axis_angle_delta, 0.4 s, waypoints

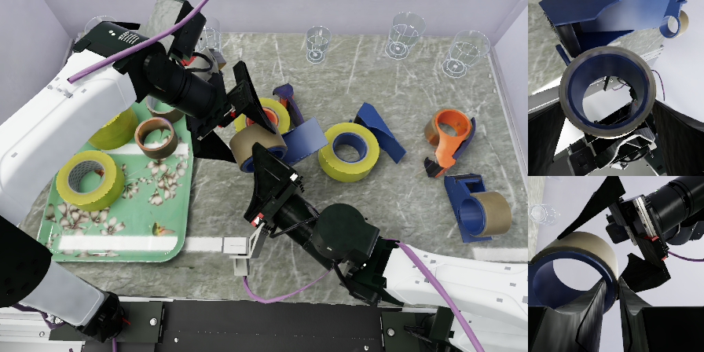R 247 29 244, 65 76 0, -18 15 97, 13. L 282 44 226, 5 -65 -76, 27 -72 64, 86. Camera -1 2 731, 40 3 -92, 3 -100 -2

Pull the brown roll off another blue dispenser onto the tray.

right position: -0.1 0.1 0.0; rotation: 0.60 -0.47 0.65 0.4; gripper: 0.0
left position: -0.5 0.1 0.3; rotation: -0.58 -0.57 0.58 2.0; gripper: 8.5
